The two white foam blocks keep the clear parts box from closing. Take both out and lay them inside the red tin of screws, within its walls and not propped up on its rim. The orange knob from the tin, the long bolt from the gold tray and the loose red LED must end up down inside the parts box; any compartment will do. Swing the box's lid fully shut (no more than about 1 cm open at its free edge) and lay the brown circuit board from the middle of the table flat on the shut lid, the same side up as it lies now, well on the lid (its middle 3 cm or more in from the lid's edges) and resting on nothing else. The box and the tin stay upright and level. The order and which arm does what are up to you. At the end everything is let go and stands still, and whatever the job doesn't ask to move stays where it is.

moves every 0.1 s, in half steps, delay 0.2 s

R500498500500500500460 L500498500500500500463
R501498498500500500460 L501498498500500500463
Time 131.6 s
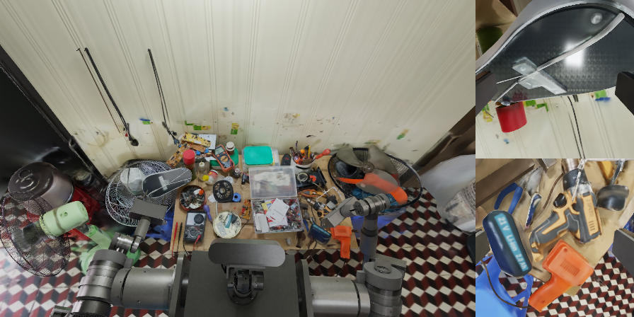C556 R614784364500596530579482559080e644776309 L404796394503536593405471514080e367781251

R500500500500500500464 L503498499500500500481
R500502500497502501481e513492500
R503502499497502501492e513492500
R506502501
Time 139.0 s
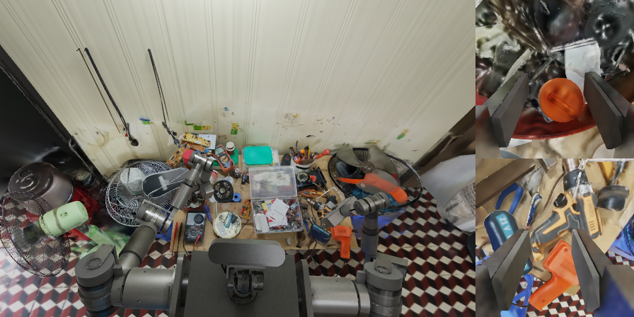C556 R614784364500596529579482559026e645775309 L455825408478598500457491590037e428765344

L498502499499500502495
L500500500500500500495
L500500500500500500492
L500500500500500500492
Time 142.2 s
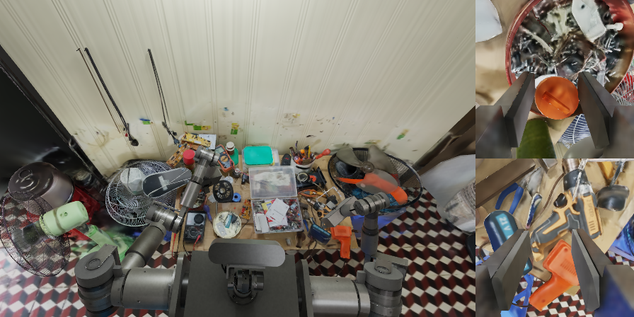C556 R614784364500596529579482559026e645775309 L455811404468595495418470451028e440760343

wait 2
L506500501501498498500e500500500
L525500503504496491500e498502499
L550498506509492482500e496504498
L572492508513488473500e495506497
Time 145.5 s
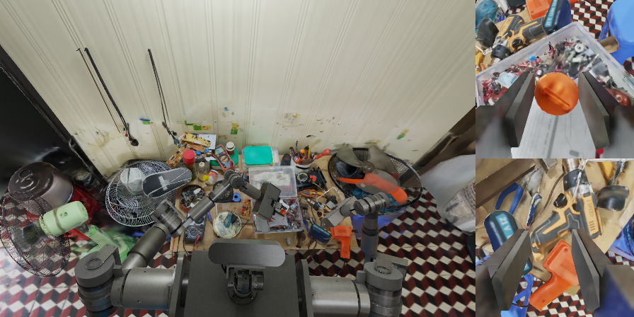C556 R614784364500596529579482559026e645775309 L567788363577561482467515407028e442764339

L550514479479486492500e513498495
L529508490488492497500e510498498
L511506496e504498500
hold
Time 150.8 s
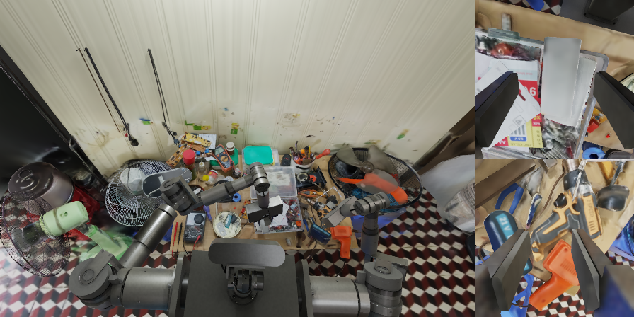C556 R614784364500596529579482559026e645775309 L538786353515598489404512475050e452737354

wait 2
L500512500502502501495
L503522499501504503495
L502526496499506502494
L503526495499506502500e511524481
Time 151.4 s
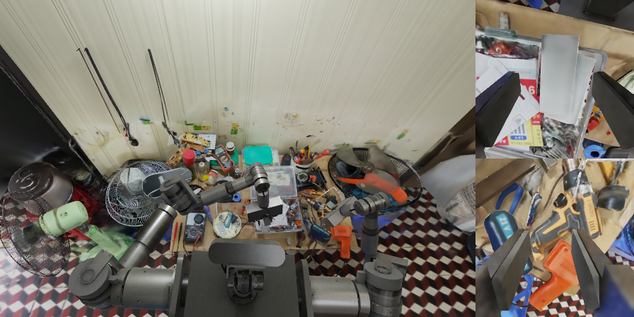C556 R614784364500596529579482559026e645775309 L538787354514598490403512478047e452737353

L502528496e510528478
L504528491
L502526496
L500524500
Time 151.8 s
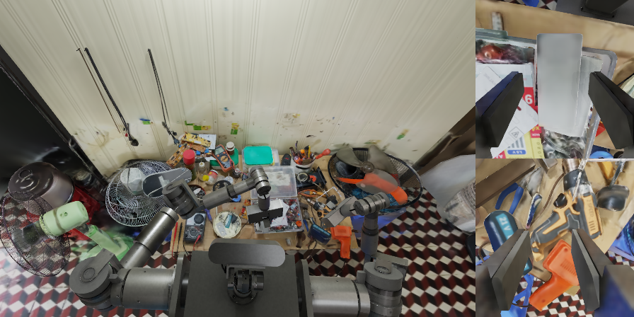C556 R614784364500596529579482559026e645775309 L538792353513599490403511480043e454740351

L500520500
L499518497e506522483
L499510497499502502495e508518484
L503504495497502501495
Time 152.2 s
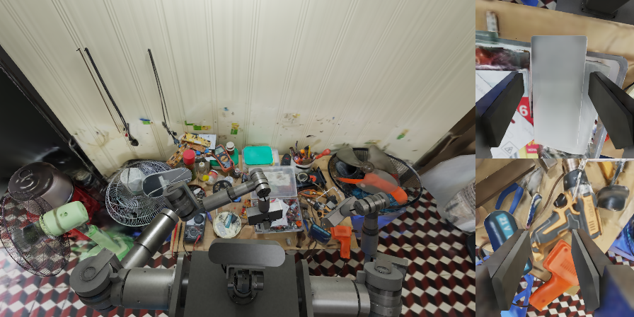C556 R614784364500596529579482559026e645775309 L538797354513599490403511480043e454743349

L502500501500500500492
L499500502500500500492e500508496
L500500500500500500492e501508494
L502500496498500499492
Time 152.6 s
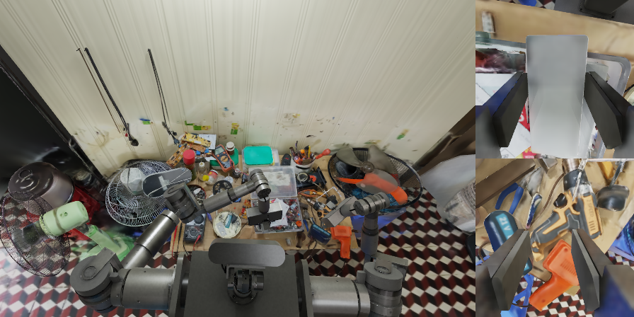C556 R614784364500596529579482559026e645775309 L538797354513599489402511481035e454744348

L498500499500500500495
L499500502500500500495
L500488500500500500506
L500478500
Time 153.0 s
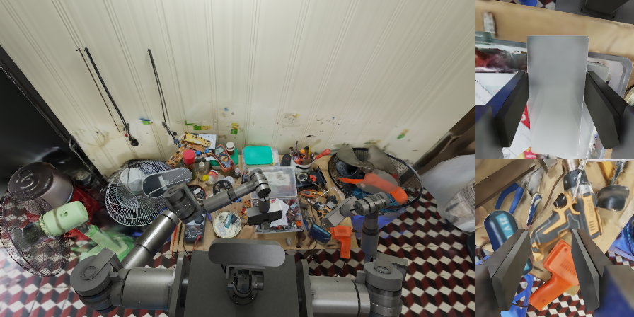C556 R614784364500596529579482559026e645775309 L538797353513599489402511481035e454744349

L500474500
L499472502
L498472504
L495474506
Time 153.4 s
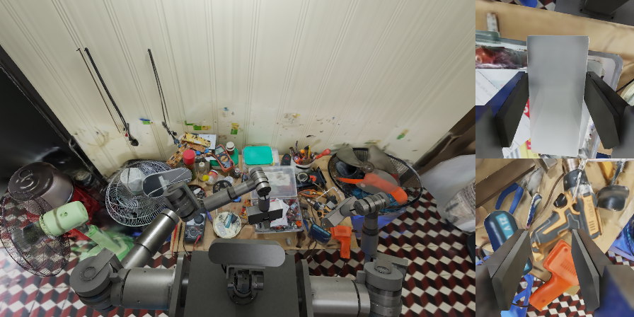C556 R614784364500596529579482559026e645775309 L538793353513599489402510480035e454742350

L490478506500490500500
L487482509500482500500
L484484510501482498500
L481484511501484498500
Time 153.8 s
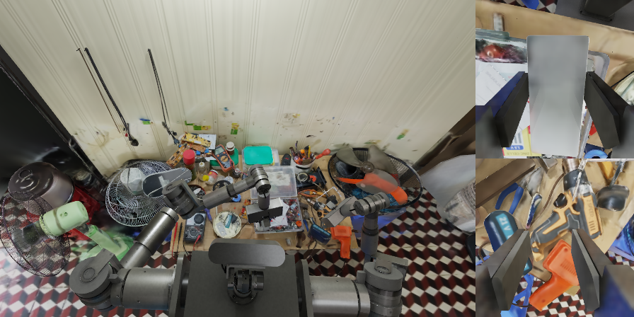C556 R614784364500596529579482559026e645775309 L537788354513599489404510474035e453740351

L488490507500490500500
L496498503
hold
hold
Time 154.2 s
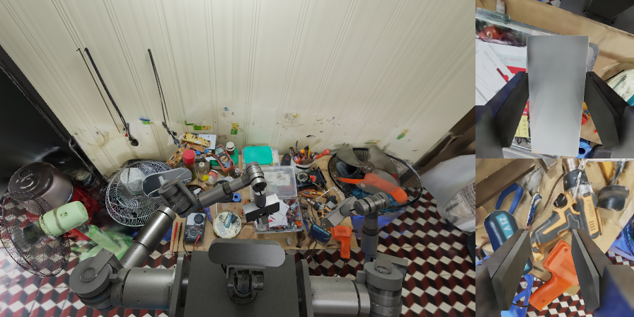C556 R614784364500596529579482559026e645775309 L534786355514599491406511467035e450741353

L486504515e487506505
L453516553497500496500e455520512
L406532599496498494500e412540518
L353552632495494496500e374556518
L306570642497490496500e346564506
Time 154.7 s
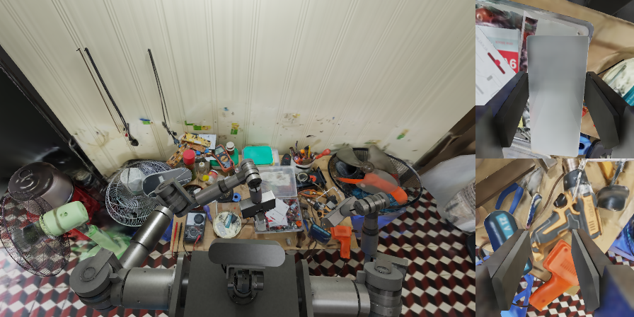C556 R614784364500596529579482559026e645775309 L525789366517598490406513468035e440745354

L270582634500488500500e331564492
L251584609500488504500e331558477
L260574581499490506500e348546465
L299560550499492506500e378534464
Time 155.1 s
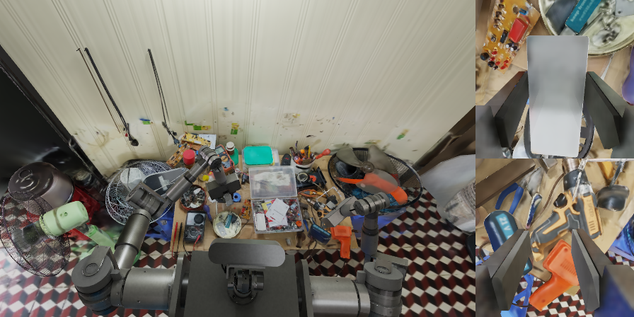C556 R614784364500596529579482559026e645775309 L482803392518598491408514464035e413755354

L371536525500494504500e422520474
L446516507e467508486
L487504500
hold
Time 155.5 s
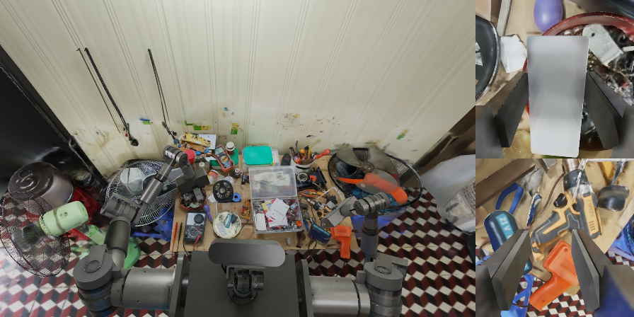C556 R614784364500596529579482559026e645775309 L454811400515599492409511461035e394760349

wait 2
L499512502
L497522505
L497526505
L496528505
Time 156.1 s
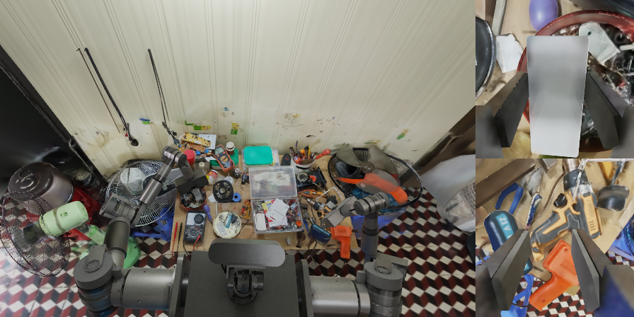C556 R614784364500596529579482559026e645775309 L454813400515599492408511461035e394761348

L496530503
L497530501
L498528499
L501526498
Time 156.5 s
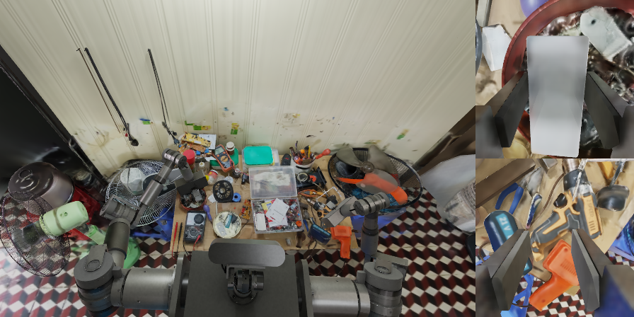C556 R614784364500596529579482559026e645775309 L453819401515599492408511461035e394762347

L501516498
L499514497
L500516500
L500510500500500500514
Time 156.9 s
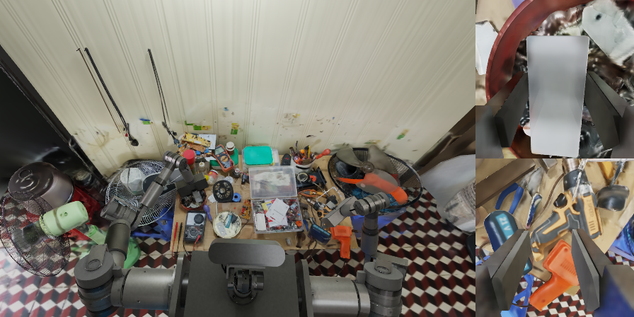C556 R614784364500596529579482559026e645775309 L453823401515599492408511461035e394764346

L500502500500500500506
hold
hold
hold
